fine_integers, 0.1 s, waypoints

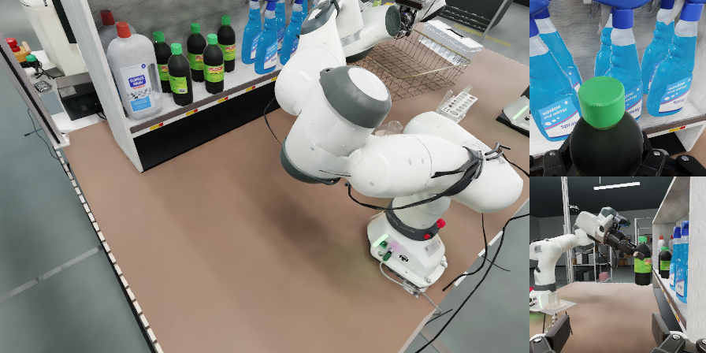R 566 -99 283, -18 98 1, 98 18 -1, 88. L 600 339 323, 84 -19 -52, -23 -97 0, 65. Camera -58 1145 768, 47 -47 -75, -63 -77 9
56572,-9934,28285,-10769,-12791,-10708,8812,59991,33860,32329,26240,-3007,14847,6531

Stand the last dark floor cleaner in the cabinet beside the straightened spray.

56585,-9928,28255,-10762,-12845,-10763,8813,60484,38433,32407,26150,-3172,14867,2500
